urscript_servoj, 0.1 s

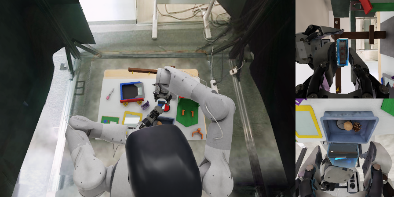R joints 25 -84 -48 -71 73 48 61, 436 -64 220, -17 3 -98, -17 -98 0, 72. L joints 29 -60 27 -108 132 29 -51, 388 -56 217, 71 -70 0, 0 1 -100, 19. Camera 29 17 1239, 39 1 -92, 0 -100 -1
servoj([0.4333, -1.4659, -0.8344, -1.2433, 1.2738, 0.8350, 1.0686]) # right
rq_move(110) # right
servoj([0.5130, -1.0544, 0.4747, -1.8800, 2.3115, 0.5008, -0.8966]) # left
rq_move(217) # left

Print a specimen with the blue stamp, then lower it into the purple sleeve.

servoj([0.4336, -1.4683, -0.8355, -1.2423, 1.2738, 0.8376, 1.0691]) # right
rq_move(108) # right
servoj([0.5115, -1.0537, 0.4758, -1.8819, 2.3091, 0.4966, -0.8969]) # left
rq_move(254) # left
